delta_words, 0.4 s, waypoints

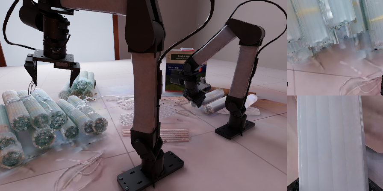R 282 350 848, 35 83 43, 52 20 -83, 54. L -281 142 512, -27 95 14, 90 20 39, 93. Camera 383, 0 34 94, 100 0 0

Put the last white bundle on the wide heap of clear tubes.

R right 16 down 3 near 5 cw 1 tipright 3 close 40 L right 0 tipaway 0 open 1
